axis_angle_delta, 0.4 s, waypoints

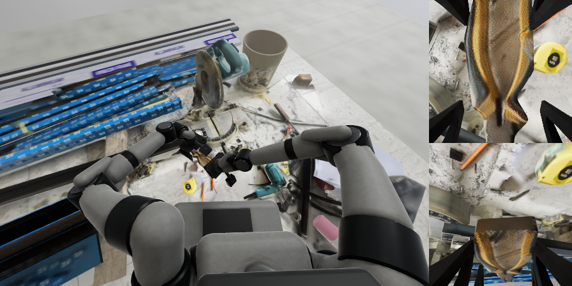R 350 65 197, 35 38 -86, -71 70 2, 56. L 406 132 204, -21 -21 -96, -75 66 2, 75. Camera 57 79 946, 48 -4 -88, -2 -100 3

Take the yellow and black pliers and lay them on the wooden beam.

right position: 0.0 0.0 0.0; rotation: 0.62 0.72 0.30 0.1; gripper: 1.5
left position: -0.1 -0.1 -0.4; rotation: 0.65 0.43 -0.63 0.1; gripper: 2.1
